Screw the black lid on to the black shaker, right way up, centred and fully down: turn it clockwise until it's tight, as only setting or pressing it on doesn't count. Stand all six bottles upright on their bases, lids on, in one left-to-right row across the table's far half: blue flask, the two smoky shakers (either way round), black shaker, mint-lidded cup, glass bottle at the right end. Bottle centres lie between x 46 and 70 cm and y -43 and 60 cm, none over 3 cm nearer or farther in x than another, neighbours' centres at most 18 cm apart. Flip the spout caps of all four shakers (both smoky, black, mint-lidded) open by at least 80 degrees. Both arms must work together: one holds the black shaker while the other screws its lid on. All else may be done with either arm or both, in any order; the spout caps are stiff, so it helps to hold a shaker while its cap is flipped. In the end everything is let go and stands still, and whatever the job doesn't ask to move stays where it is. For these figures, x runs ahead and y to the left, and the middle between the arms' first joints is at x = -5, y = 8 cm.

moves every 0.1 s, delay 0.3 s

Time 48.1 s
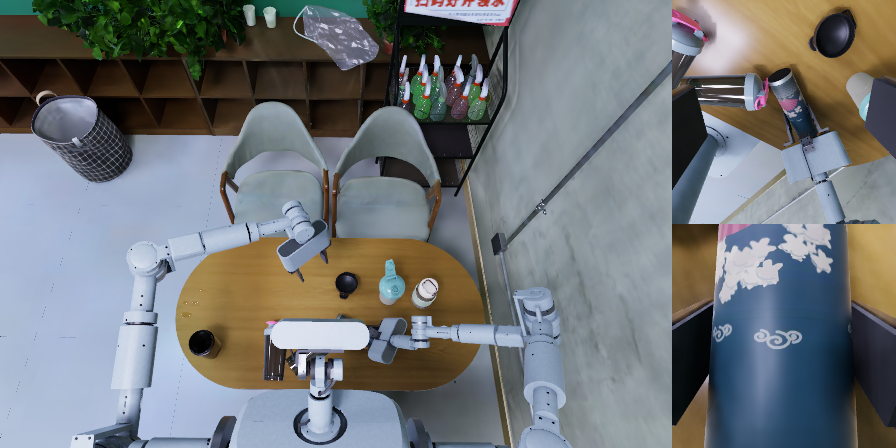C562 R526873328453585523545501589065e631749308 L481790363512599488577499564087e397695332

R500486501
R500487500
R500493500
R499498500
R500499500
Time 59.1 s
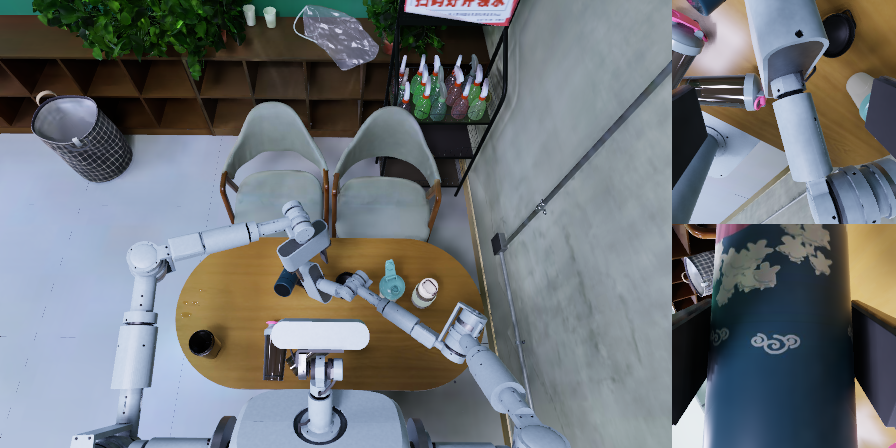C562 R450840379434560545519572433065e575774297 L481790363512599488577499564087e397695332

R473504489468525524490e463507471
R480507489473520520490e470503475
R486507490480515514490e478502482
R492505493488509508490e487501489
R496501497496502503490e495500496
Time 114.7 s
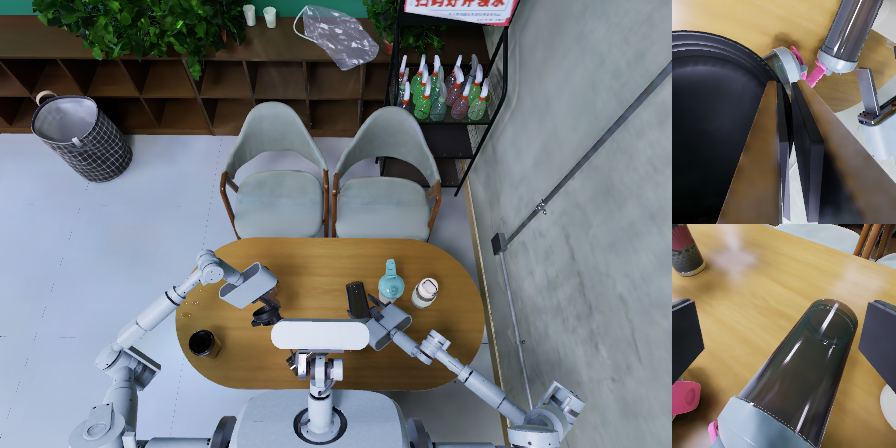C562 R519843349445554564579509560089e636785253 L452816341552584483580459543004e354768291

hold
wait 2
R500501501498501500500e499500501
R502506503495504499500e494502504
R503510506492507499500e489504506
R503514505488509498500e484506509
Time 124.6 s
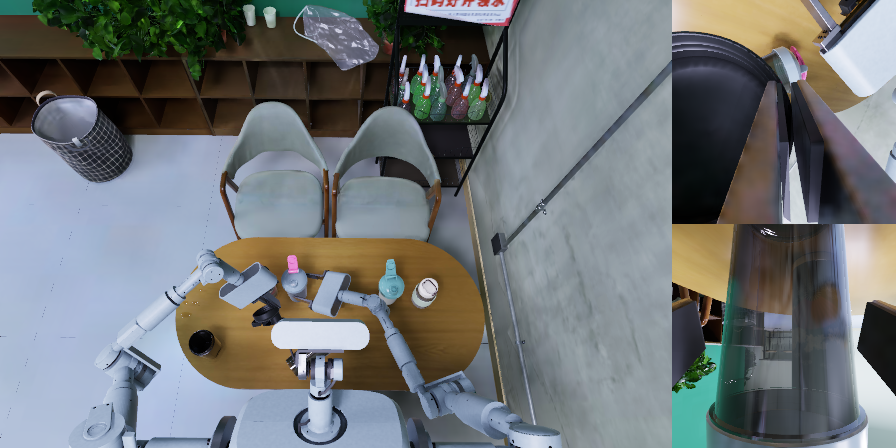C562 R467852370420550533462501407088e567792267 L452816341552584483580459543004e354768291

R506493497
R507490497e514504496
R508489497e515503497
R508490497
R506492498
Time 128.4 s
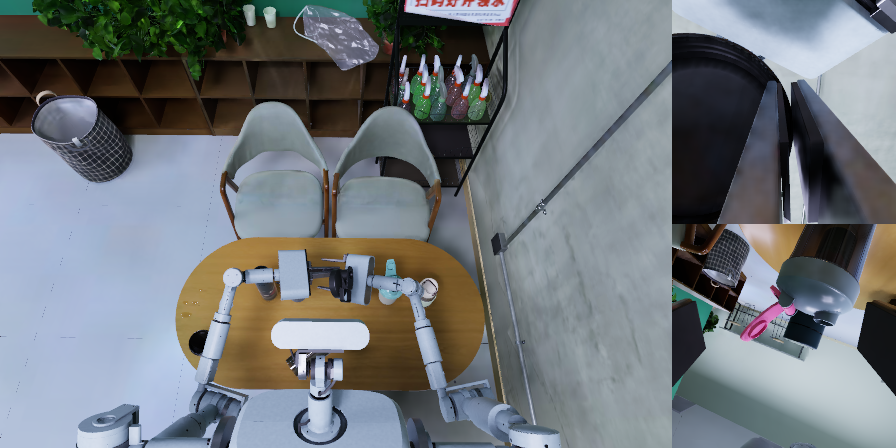C562 R491817372414543528494545411088e580794266 L502789361598515512486510599004e410794267

R536465497522488493500e509499507
R532471496520489493500e508499506
R526477495516491494500e506499505
R519484496512494496500e505499503
R511491498507497498500e503500501
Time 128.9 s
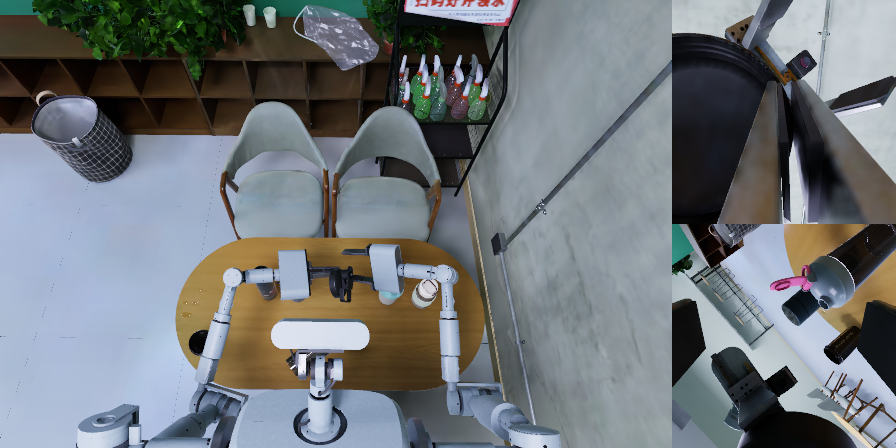C562 R510797370413544524522578441088e584794269 L502789361598515512486510599004e410794267

R505497499e501500501
hold
hold
hold
hold
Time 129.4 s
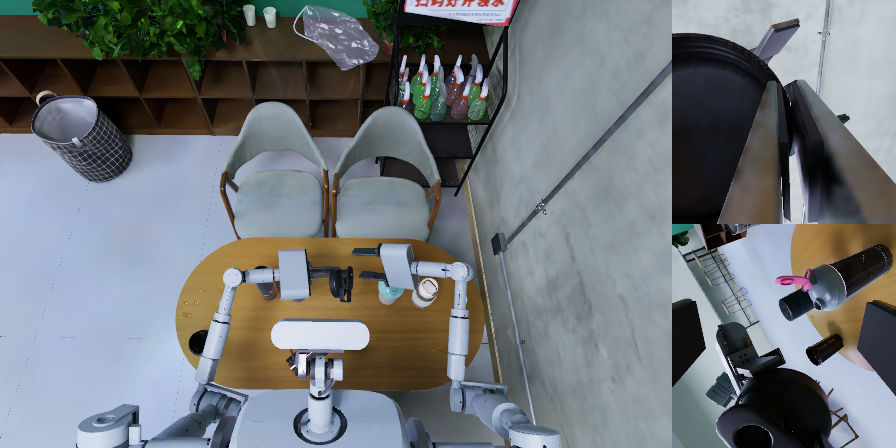C562 R516793369414544525529583452088e586793271 L502789361598515512486510599004e410794267

R500495496503497499500e502499502
R501484486510490497500e506498506
R504473475518482495500e510496509
R507467467523477495500e513495512
R509470465524476495500e514495511
R509477470521480495500e512495510
R506486481513488497500e508497506
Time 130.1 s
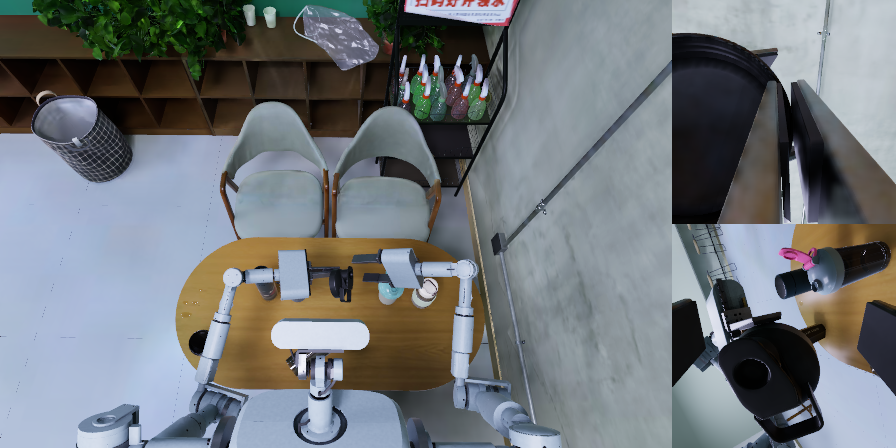C562 R517782358412545513543589483088e589793273 L502789361598515512486510599004e410794267

R503495493505496499500e503499502
hold
hold
hold
hold
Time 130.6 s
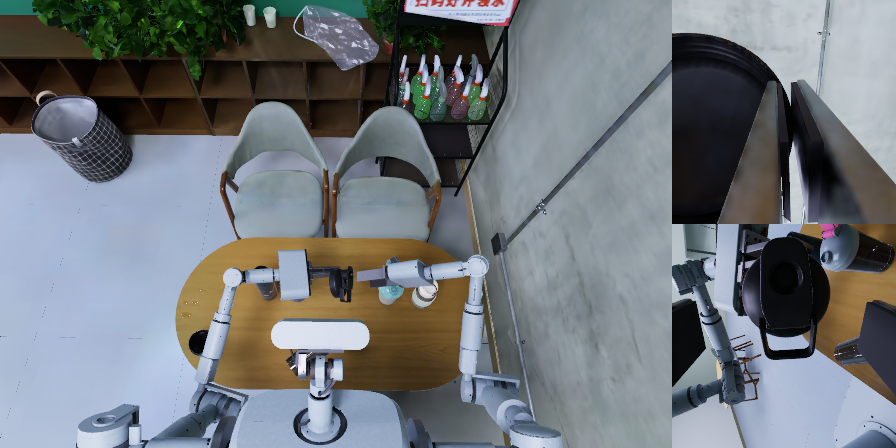C562 R520776349412547505547587512088e592791275 L502789361598515512486510599004e410794267

R486509502501499501500e493502496
R461525503505498501500e480506486
R457528499505498501500e478507483
R479513497e489504490
R496502499
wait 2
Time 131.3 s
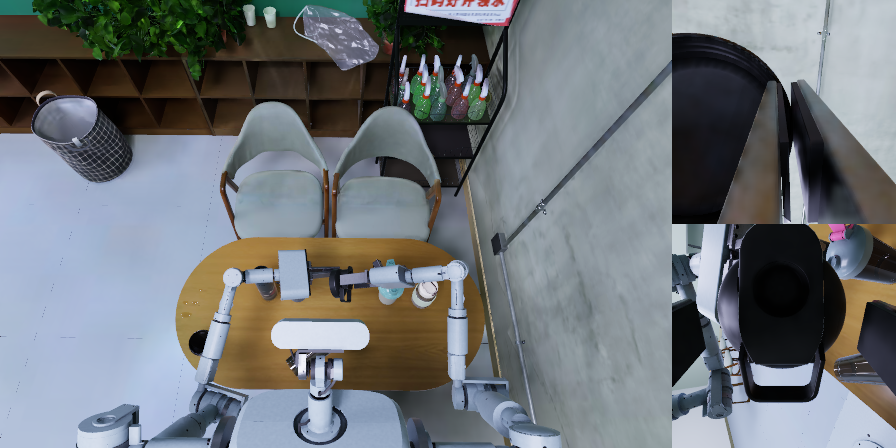C562 R507784350411546506546587518088e587793272 L502789361598515512486510599004e410794267

hold
R500500500500500500460
R500500500500500500460
R500500500500500500460
R500500500500500500460
R500500500500500500460
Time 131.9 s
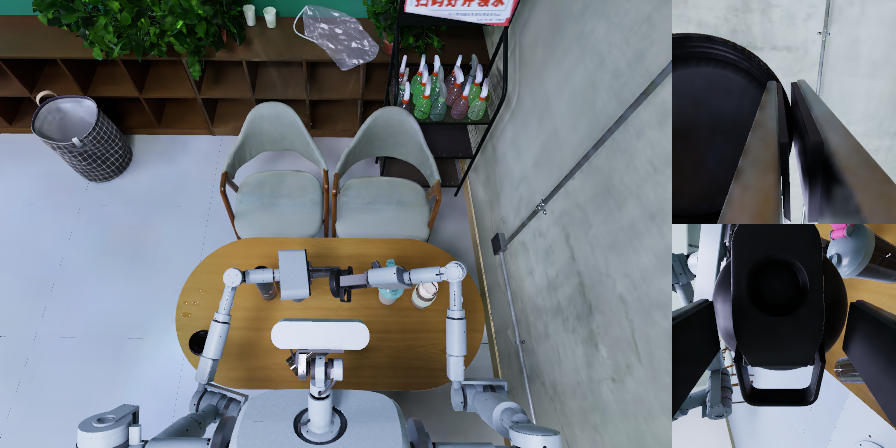C562 R507784350411546506546587518053e587793271 L502789361598515512486510599004e410794267

R500500500500500500460
R500500500500500500460
hold
hold
hold
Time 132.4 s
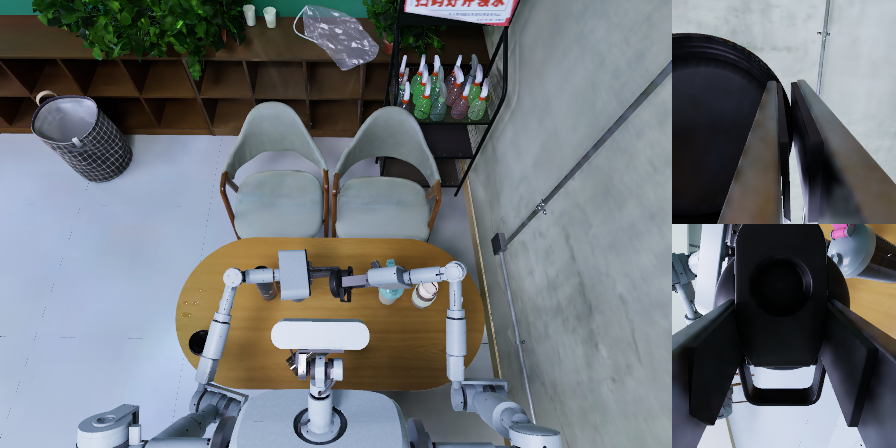C562 R507784350411545506546587518041e587793271 L502789361598515512486509599004e410794267

hold
L500500500500500500540
L500499500500500500540
L500500500500500500540
L500500500500500500540
L500500500500500500533
L501500500500501500514
hold
L501499499
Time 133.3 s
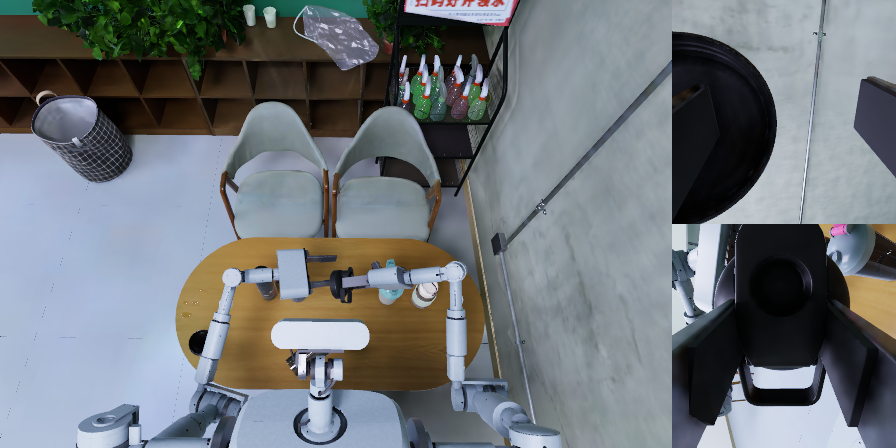C562 R507784349411546505546587518041e587793271 L501789362598515514484509598085e410794267

L501499499
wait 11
L491505500e495501498
L473514501e485503497
L470515501e483503497
L484508502e491502498
L497502501
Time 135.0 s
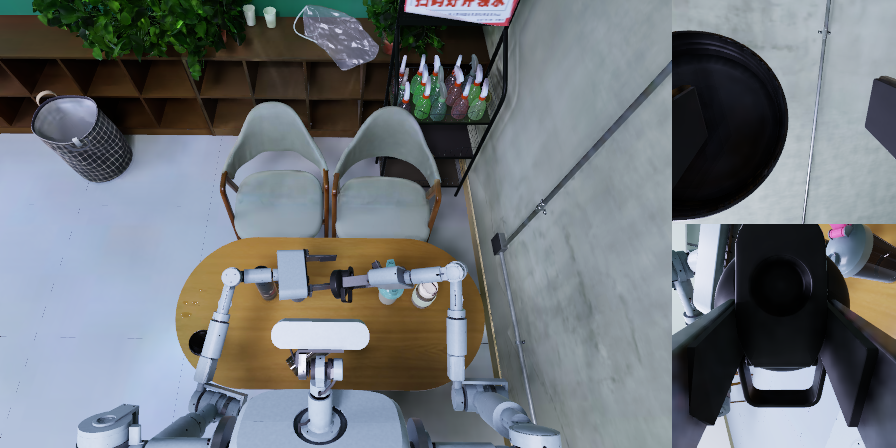C562 R507785350411546506546587518041e587793271 L497790361598514511487509599088e409794267

hold
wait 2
L488508498499498501500e495503492
L454531493498493502500e481510471
L411559481496487505500e464515444
L375577463495483510500e451512421
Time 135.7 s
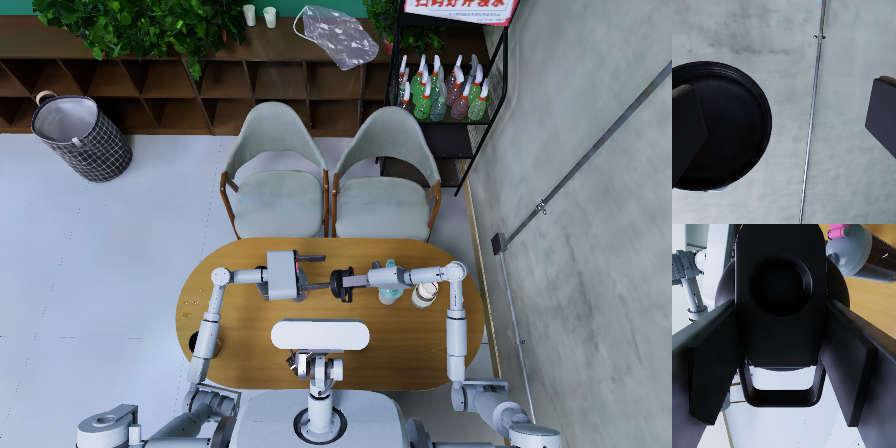C562 R507785350411546506546587518041e587793271 L492794361598514513486510598088e401796260

L354579442495482515500e443502406
L413544460496490510500e465497444
L413535451497492512500e465489444
L376535428498491519500e451476421
L371529419495492522500e449466421
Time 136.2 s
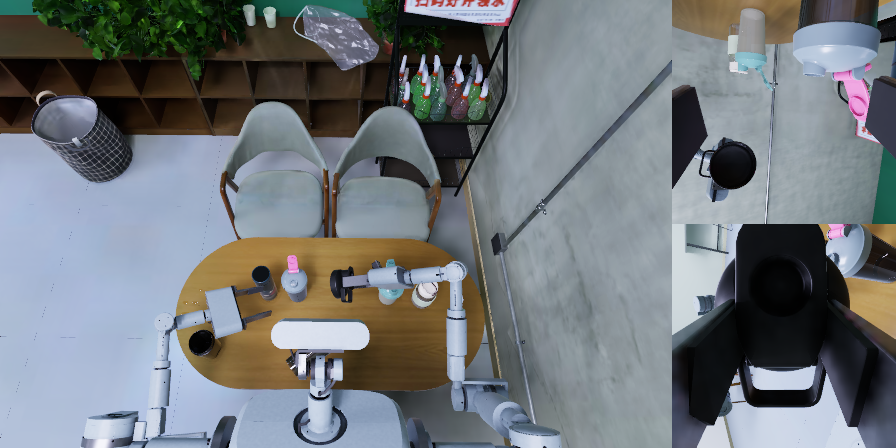C562 R507785350411546506546587518041e587793271 L435827343588533535460512591088e381797228

L405510435497496518500e462467440
L445502460498498511500e478477465
L480500485499499504500e492491486
L497500497
hold
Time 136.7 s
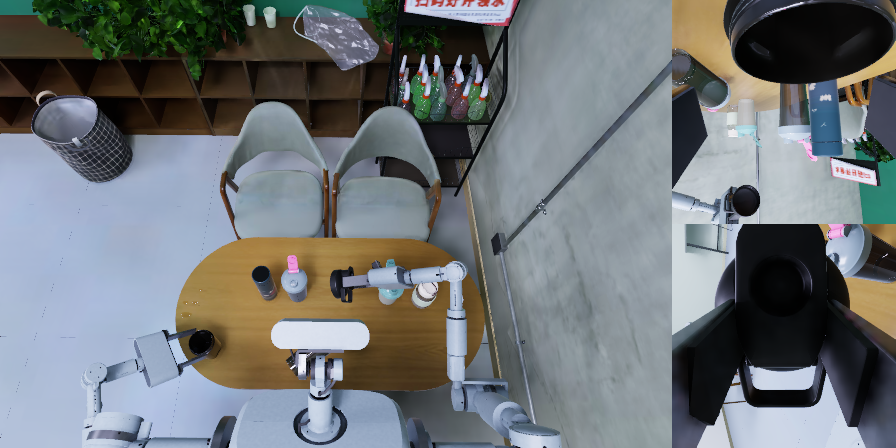C562 R507785350411546506546587518041e587793271 L382837311569558542448500585088e363787200

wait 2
L496507502502495499500e515505497
L486526500504483496500e549513488
L483544490503474494500e573514484
L491540483500479495500e562508487
L499518490499491498500e527502495
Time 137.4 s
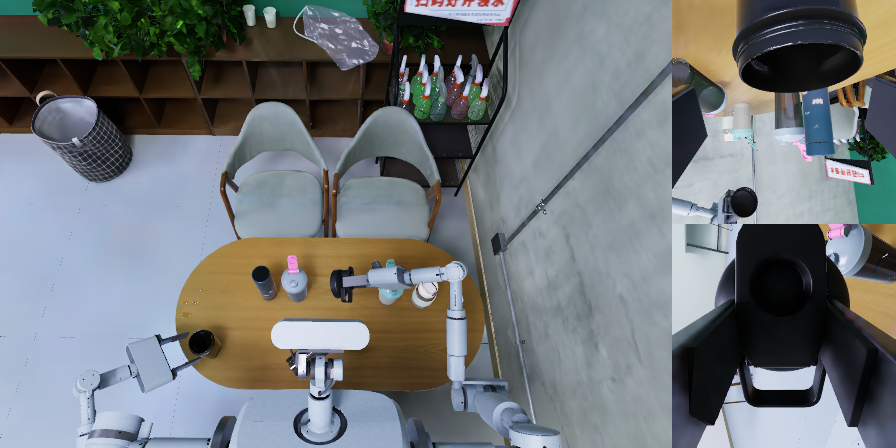C562 R507785350411546506546587518041e587793271 L379840313565555553438497578088e368786196

L500503498
hold
hold
hold
L503503504
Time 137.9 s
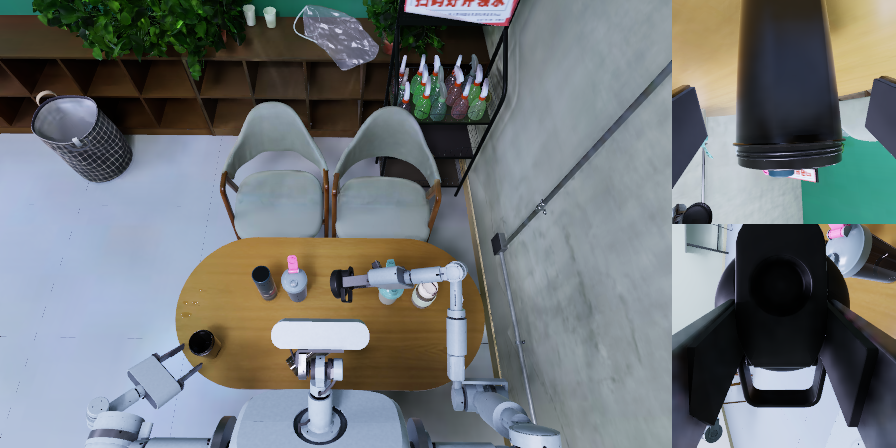C562 R507785350411546506546587518041e587793271 L377852307556553564425501566088e386790192

L506506508
L507507510
L507508510
L507507510
L505505507
L505505507
L507507509
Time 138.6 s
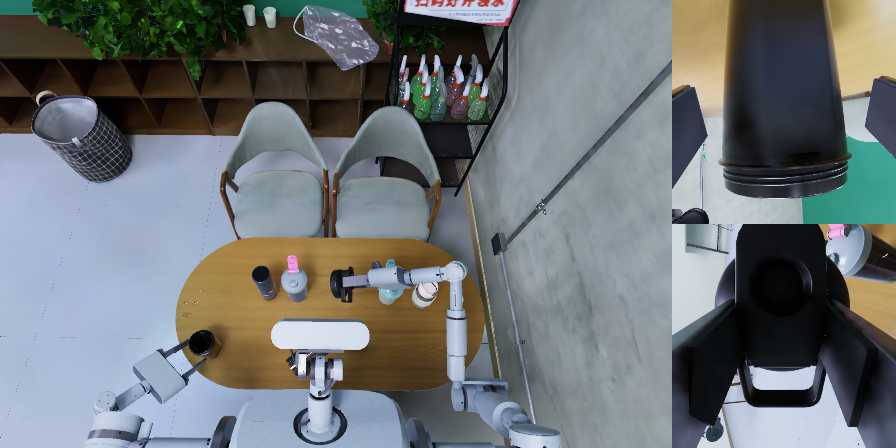C562 R507785350411546506546587518041e587793271 L379855312556553564424500566088e387791195

L508507509
L508506509
L507506508
L506506507
L503503504
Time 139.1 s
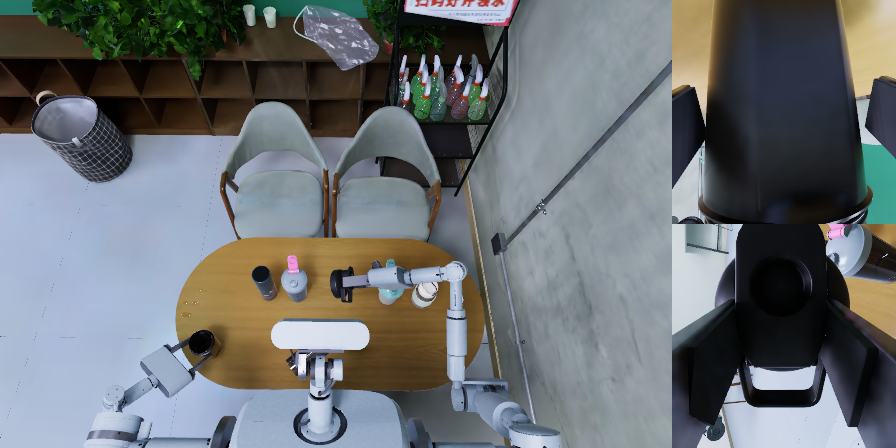C562 R507785350411546506546587518041e587793271 L383858316556553564424500566088e389793198

L502501502
L502502502
L502501501500500500460
L500500500500500500460
L500500500500500500460
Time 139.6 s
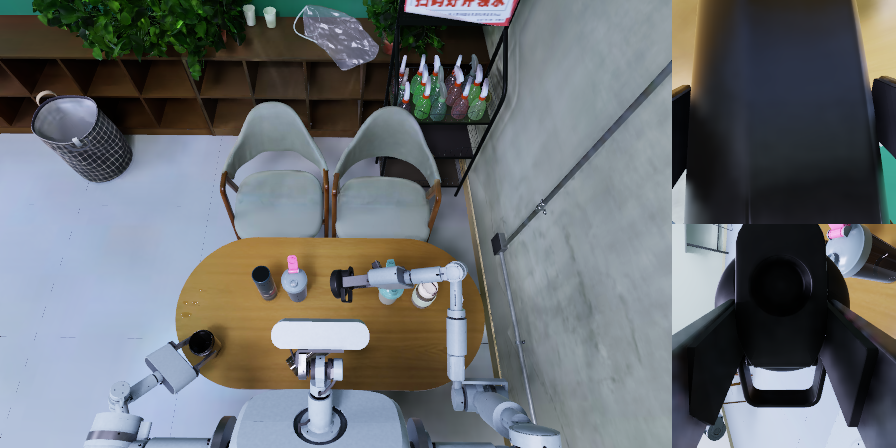C562 R507785350411546506546587518041e587793271 L385860318556553564424501566088e390794200

L500500500500500500460
L500500500500500500460
L500494500
L500488500
L499487500
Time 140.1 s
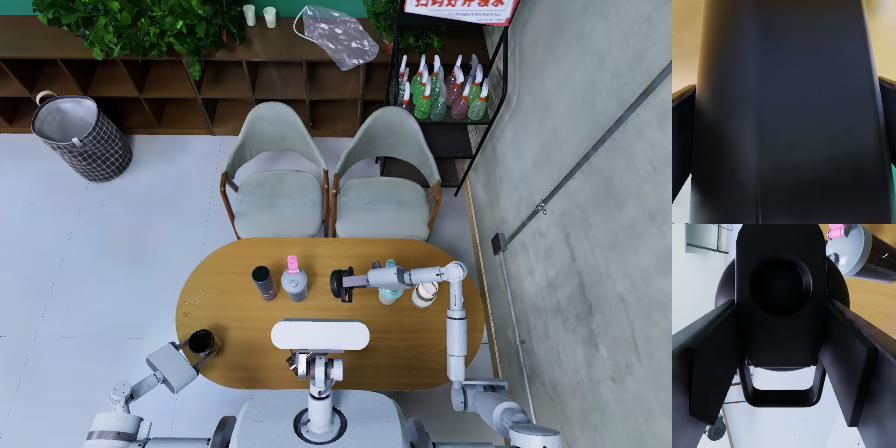C562 R507785350411546506546587518041e587793271 L385860318556553564424501566081e390794200

L500487500
L500486500
L500487500
L500494500
hold
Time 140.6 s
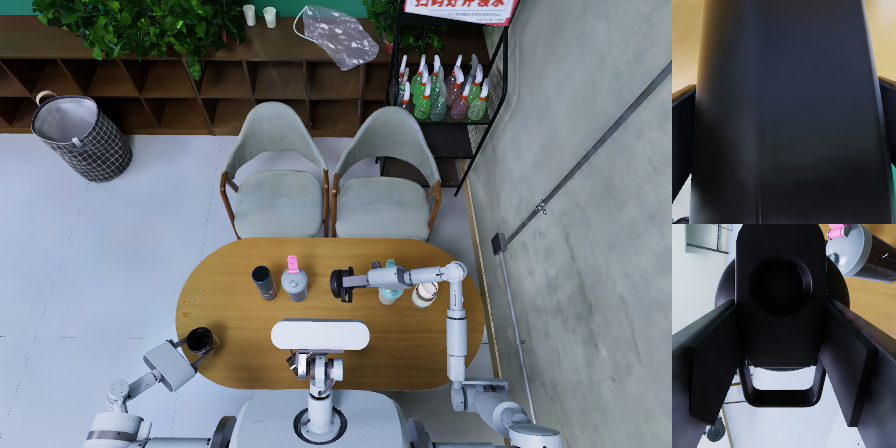C562 R507785350411546506546587518041e587793271 L385853319555553564424500565081e390793199

hold
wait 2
L509500503500502499490e500501502
L533499511502506499490e505503508
L564497521505511498490e512506514
L593492527508516497490e517508521
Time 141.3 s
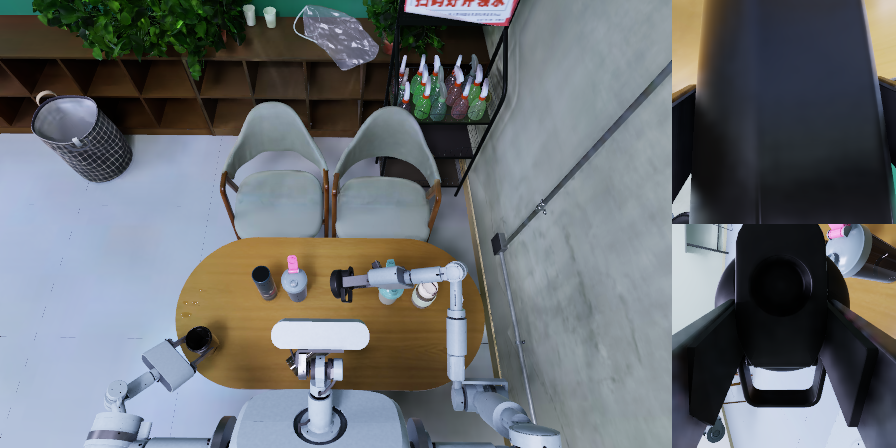C562 R507785350411546506546587518041e587793271 L386852319556553563425500566081e391793200

L613485528510519497490e520508525
L625476525512521496490e523508528
L629468519513522496490e525507531
L625462511514521497490e526505531
L614458503515520498490e524503527
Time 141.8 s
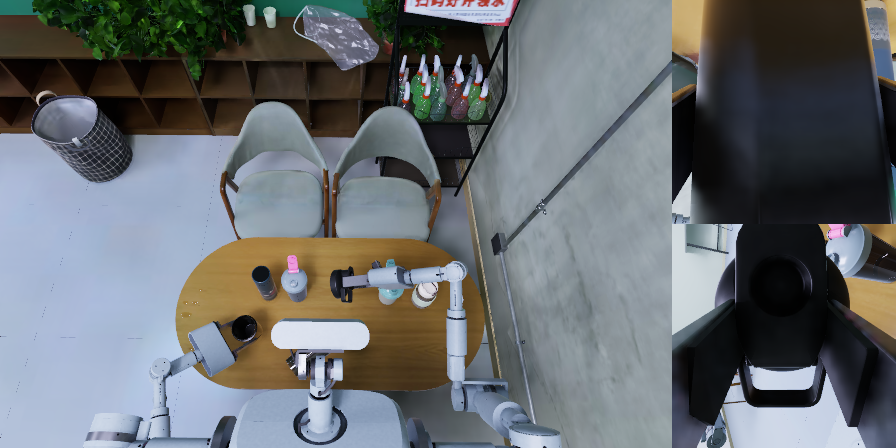C562 R507785350411546506546587518041e587793271 L438846331577541550449491586081e399796209

L596461497513517498490e521501524
L571468495510512498490e517500518
L541480495506507499490e510500510
L515493498502503500490e503500504
L502499500
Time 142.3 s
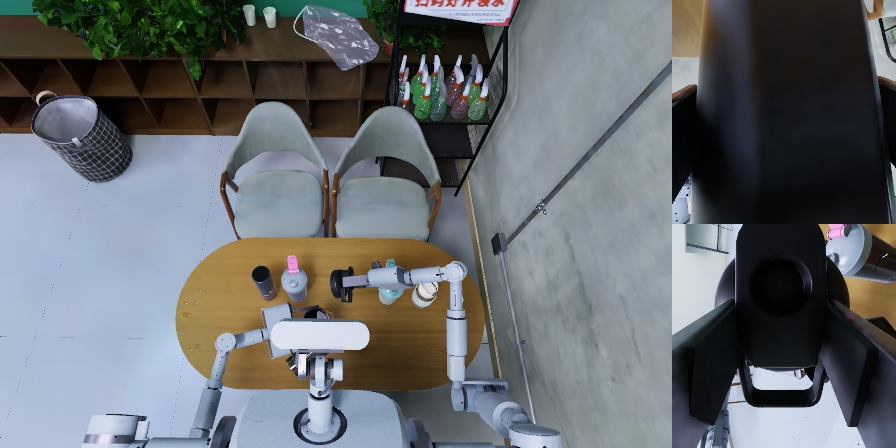C562 R507785350411546506546587518041e587793271 L494826332592527529479471593081e410798222

hold
hold
hold
L502503502499499500490e501500501
L506509508496497501490e503500505
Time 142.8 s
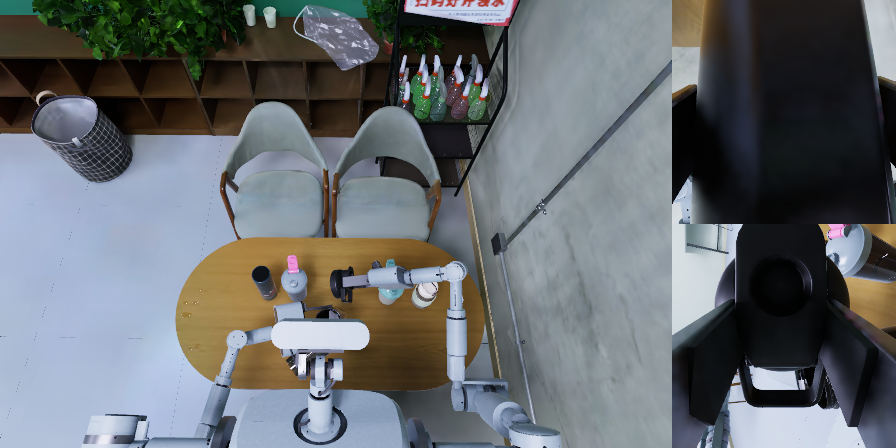C562 R507785350411546506546587518041e587793271 L497824332592527528481469593081e412798225

L510517514492495502490e505500511
L515523520490494502490e508500516
L518528524488492503490e510500520
L520530528487490504490e511499522
L522530529488489504490e512498525
L523528530489489504490e512497526
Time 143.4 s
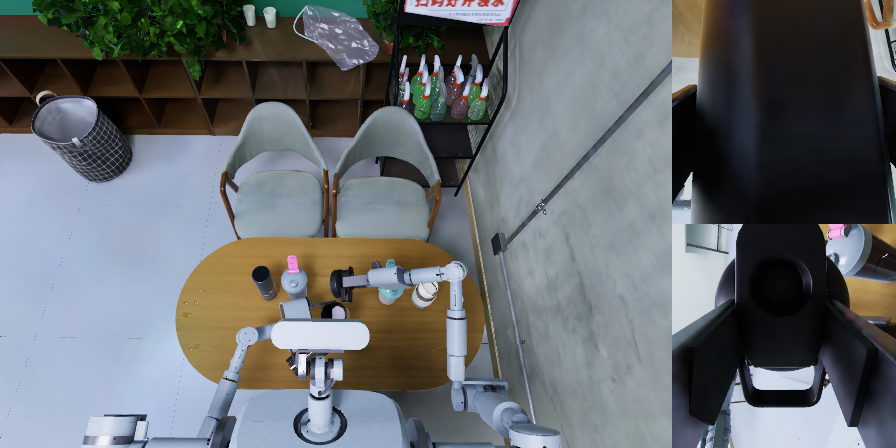C562 R507785350411546506546587518041e587793271 L503835341588535533471484594081e415798230

L522525530491489503490e513496527
L521519530493489502490e513495526
L520515528495490502490e513494525
L519510526497491502490e512494523
L517506522498493501490e510494520
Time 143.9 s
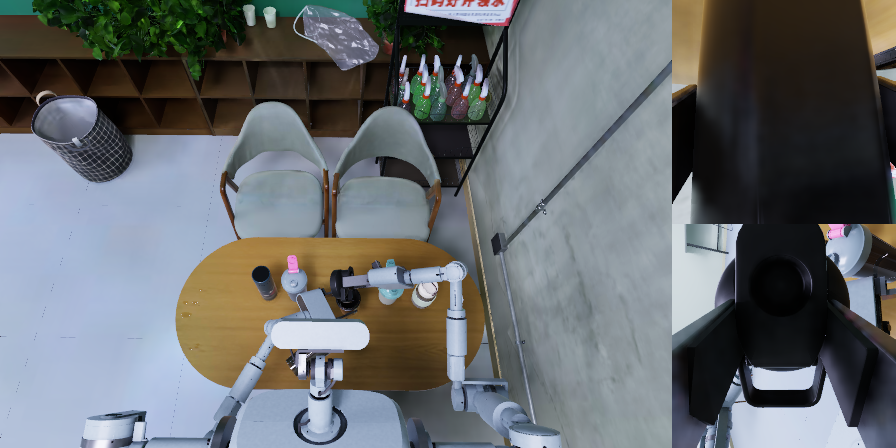C562 R507785350411546506546587518041e587793271 L514850358576548543450501587081e421796243

L514503517499495500490e508495516
L510500513500496500490e506496511
L506499507e503498506
L502500502e501499502
hold
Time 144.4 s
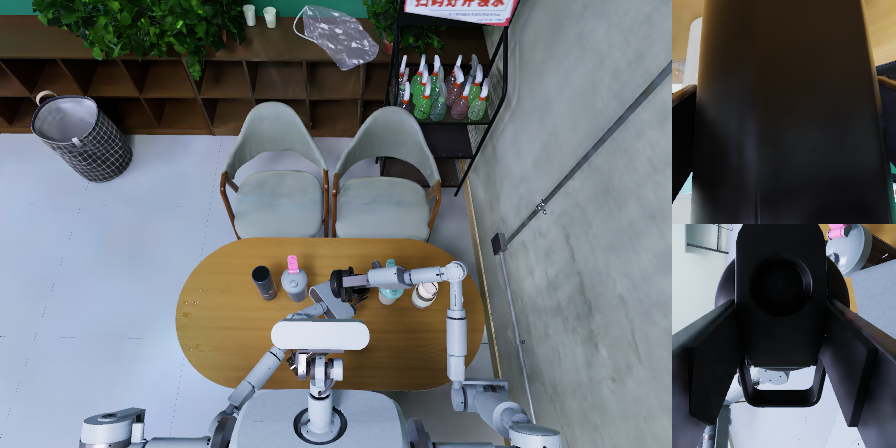C562 R507785350411546506546587518041e587793271 L522854369569551551439503579081e426794253

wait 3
L501502500
L500505500
L500505500
L500505500e487502508
L500504500e486502508
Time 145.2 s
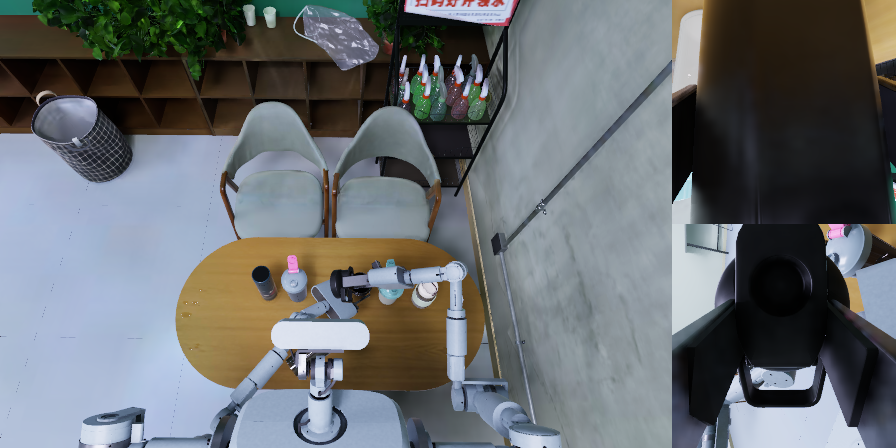C562 R507785350411546506546587518041e587793271 L523854369569551551439502579081e426793254

L498505500
L499504500
L500503500
L500503500500499499490
L500502500
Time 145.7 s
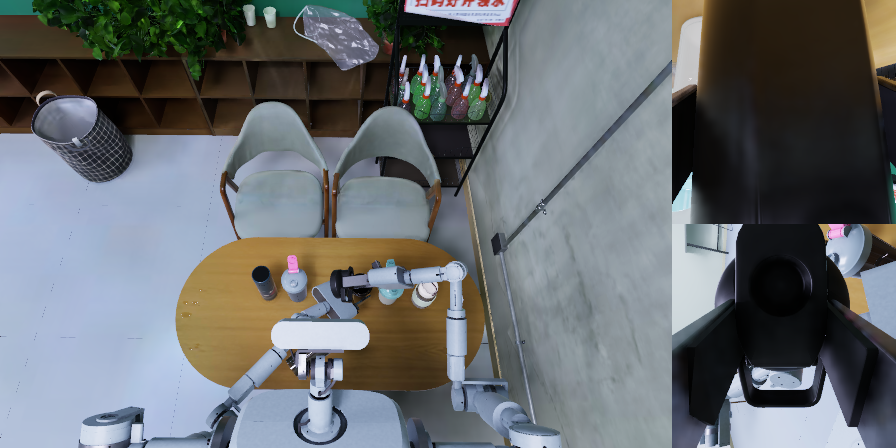C562 R507785350411546506546587518041e587793271 L523856369569551551439502579081e423793257

L499503500e494501504
L499502500e494500505
L499503500
L500503500
hold
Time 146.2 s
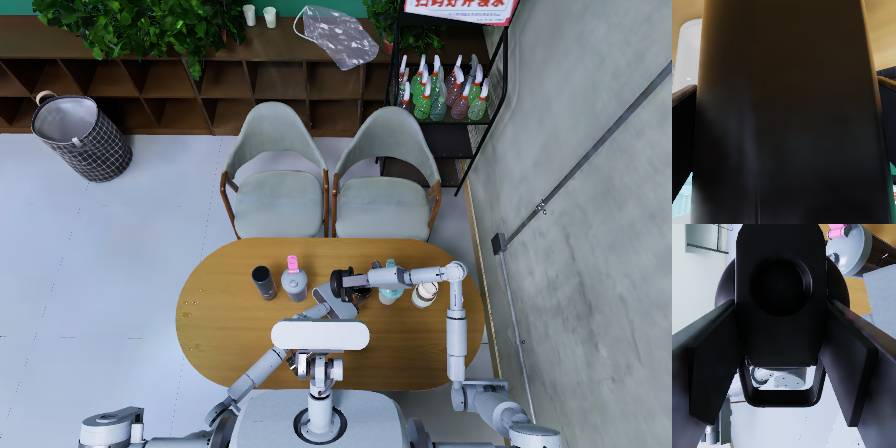C562 R507785350411546506546587518041e587793271 L523858369569550552438503579081e422794258

L500502500
hold
L500502500
L500503500
L499502500
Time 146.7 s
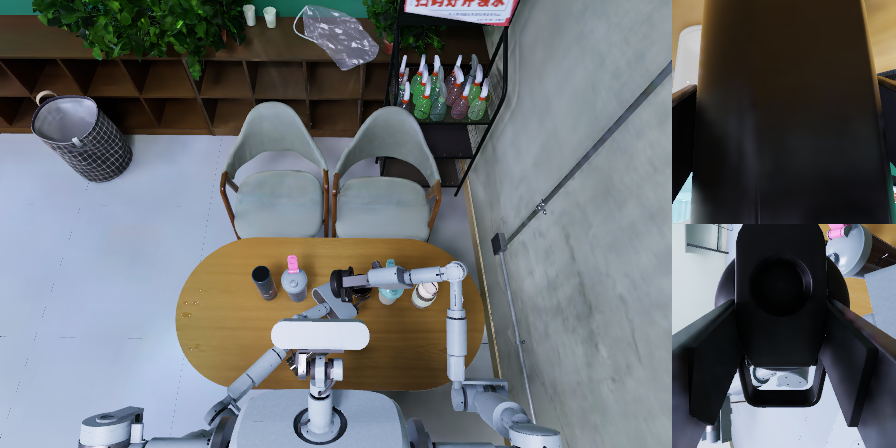C562 R507785350411546506546587518041e587793271 L523859369569550552438503579081e422793258

hold
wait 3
R500502500501500499490e500500500
R498508500504497496490e500499502
R496516499507494493490e499497506
R496521499509491490490e499496509
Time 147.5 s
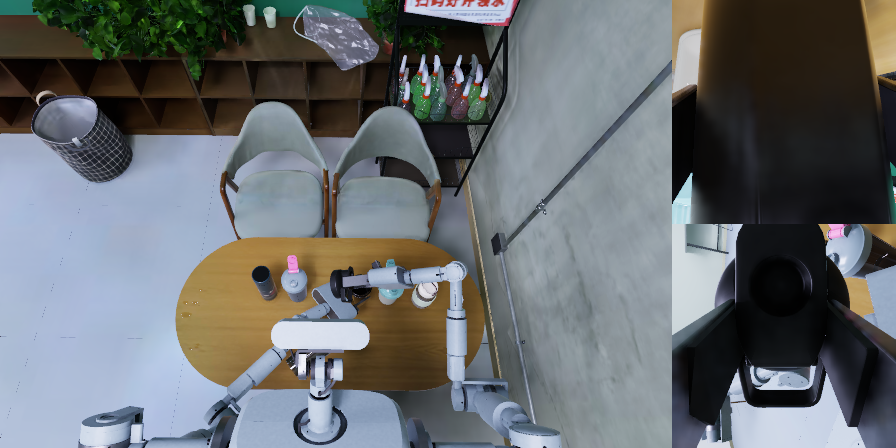C562 R507785350412546506547587518041e587793272 L523859369569550552438503579081e422793259

R497527499512487487490e498494512
R498531500514485485490e498493514
R501534499514483483490e498492515
R505535500515480481490e498491517
R509535501515478480490e498490517
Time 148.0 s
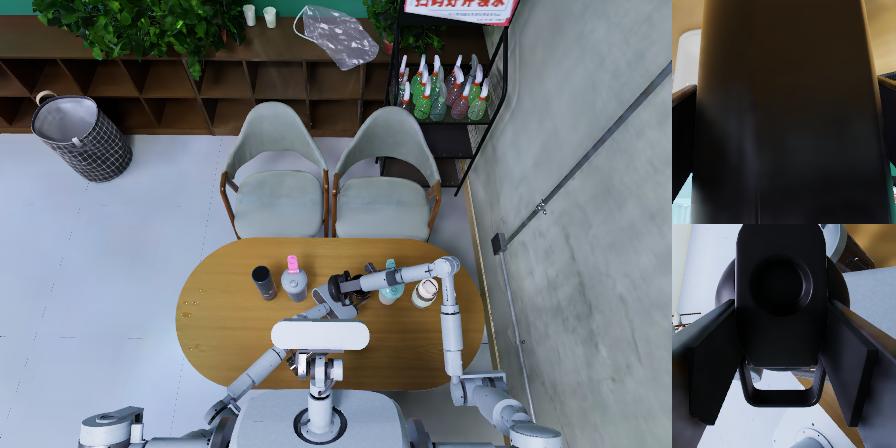C562 R506798350423564501557569545041e586791277 L523859369569550552438503579081e422793259

R514534502515476479490e498490517
R519531504514475479490e499489517
R523527506512476480490e499489516
R526523508510477480490e499489515
R527518509508478481490e499489515
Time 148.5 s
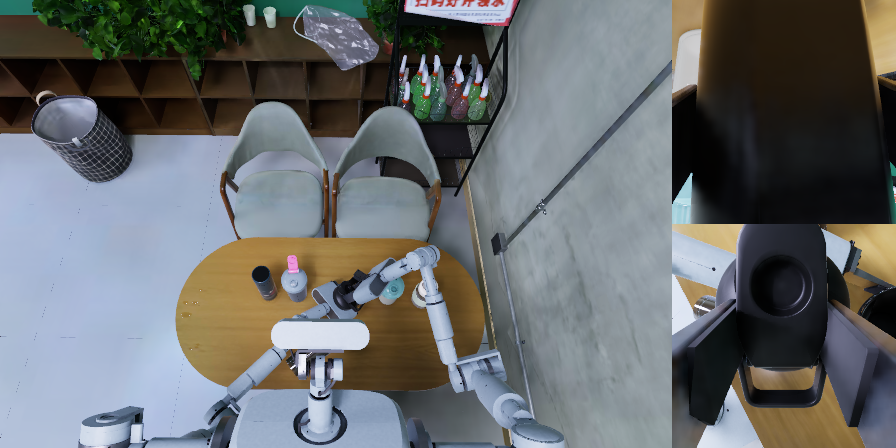C562 R513818350455589495547528584041e585786285 L523859369569550552438503579081e422793259

R526513510507480483490e499490513
R524509509505483484490e499492511
R520505508504486487490e499493510
R514502507503489491490e500495507
R509501504501494495490e499497504
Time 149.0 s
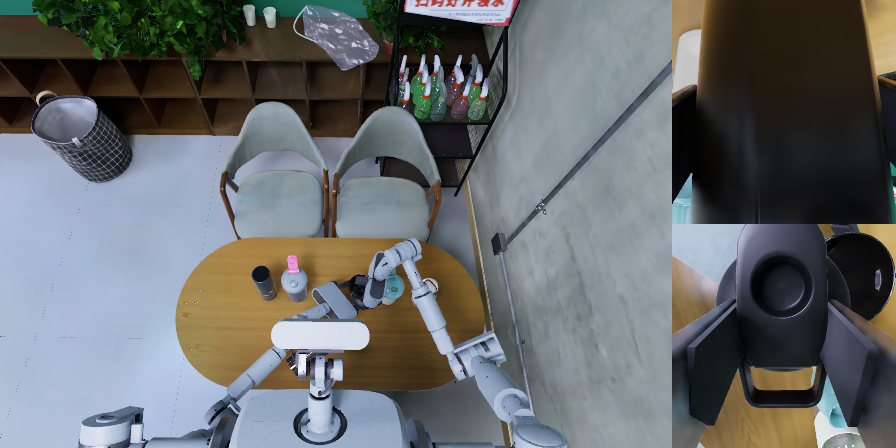C562 R527828355491600498514503599041e585781292 L523859369569550552438503579081e422793259

R503500502e499499502
hold
hold
hold
hold
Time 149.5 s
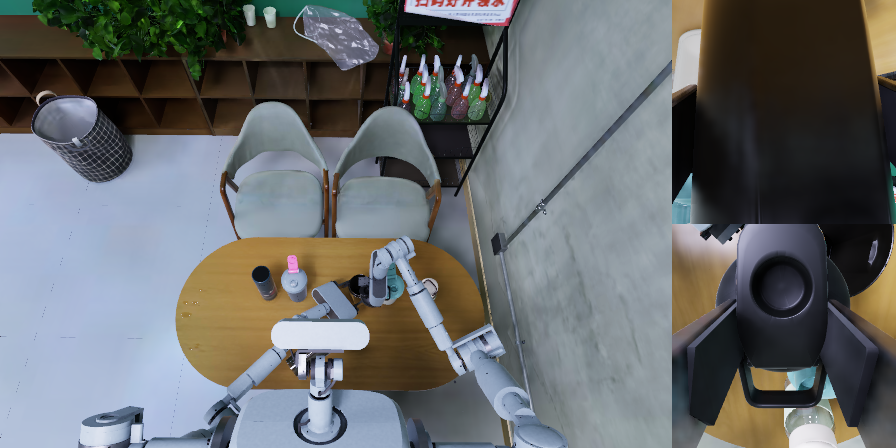C562 R531828357499600500504500600041e583778295 L523859369569550552438503579081e422793259

R494503508e493496505
R481508525e479486515
R471510534e469478521
R475506525e474481517
R489501509e488491507
R498500502
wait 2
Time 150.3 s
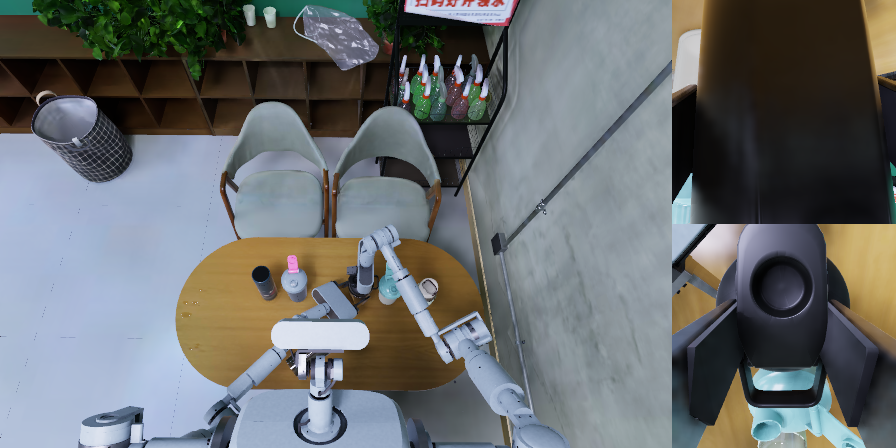C562 R521832368499600500504500600041e575772301 L523859369569550552438503579081e422793259

hold
R500501500
R500502500
R500503500
R500503500
R500502500
R500502500
R500503499
R500503500
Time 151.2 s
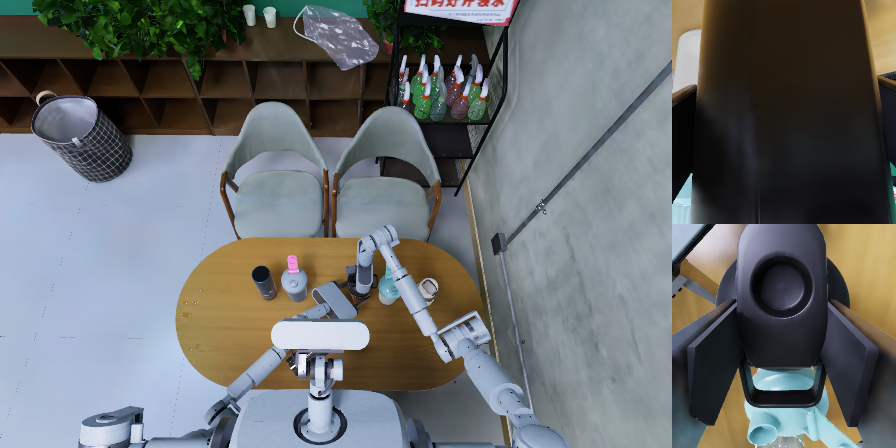C562 R521833368500600500503500600041e574772301 L523859369569550552438503579081e422793259

R500503500
R500502500
R500502500
R500503500
R500502500
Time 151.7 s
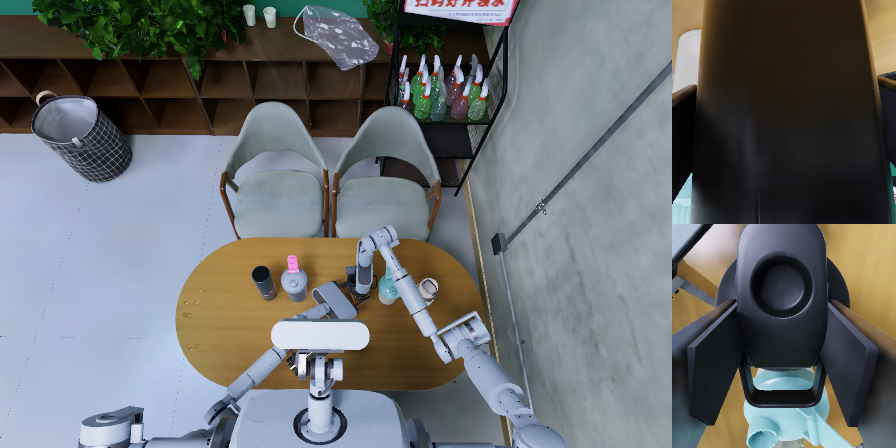C562 R521834368499600500504500600041e574772301 L523859369569550552438503579081e422793259

R500501500500500500514
R500501500500500500505
hold
R501500500500500500495
hold
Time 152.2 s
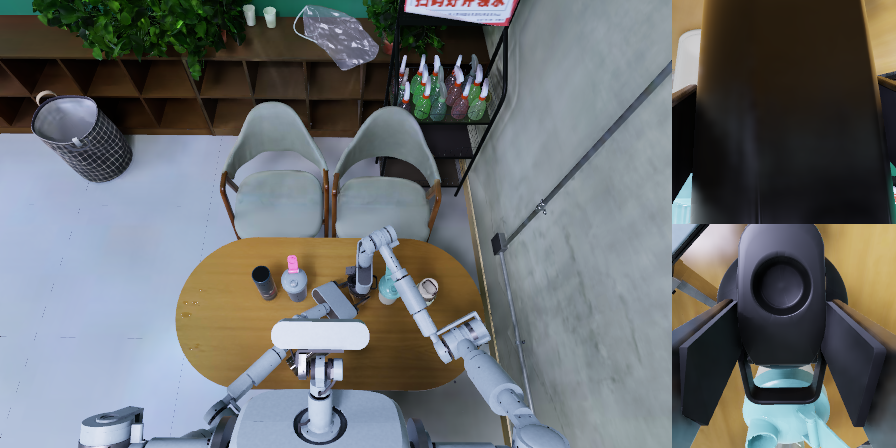C562 R521835368499600500504500600050e574772301 L523859369569550552438503579081e422793259

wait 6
R500501500
R500502500
R499502500
R500503500
R500503500
R500502500
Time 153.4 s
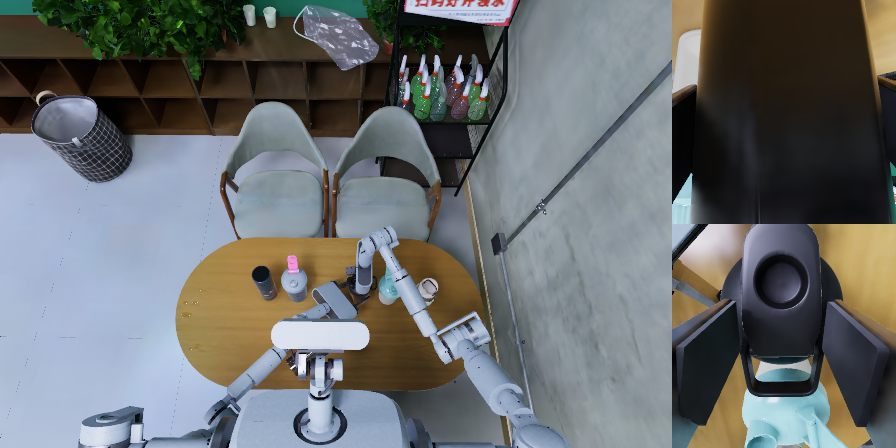C562 R521835368499600500504500600047e574773300 L523859369569550552438503579081e422793259

R500502500
R500501500500522500500
R500500500500545500500
R498501499500549500500
R498501499500548500500
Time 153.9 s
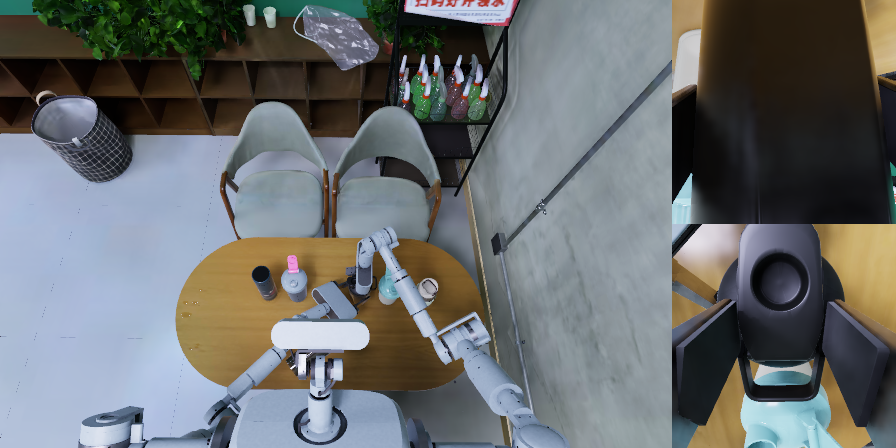C562 R522837369500600500519500598047e572773299 L523859369569550552438503579081e422793259

R498500499500548501500
R499500499500548501500e486502493
R499500499499549500500e488500495
R499500500500548500500
R499502500500526501500
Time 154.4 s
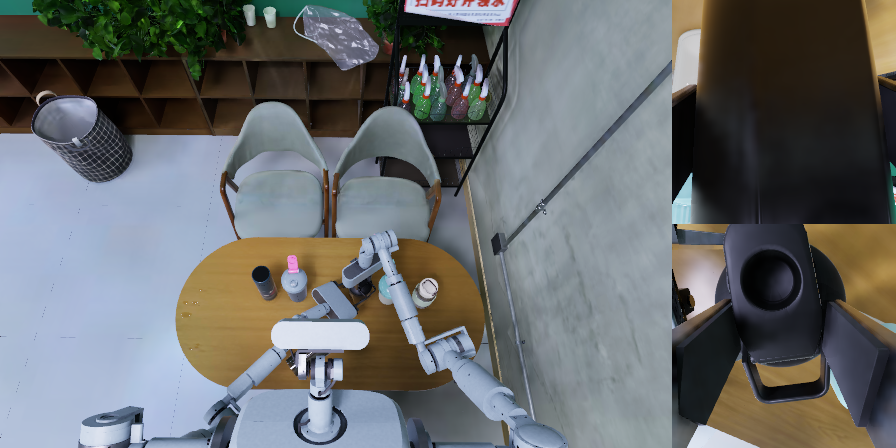C562 R521836368500600500592500540047e563776294 L523859369569550552438503579081e422793259

R499503499500504501500
R500502500e510500505
R500502500e512499507
R501501501500500499460
R500501500500501500460
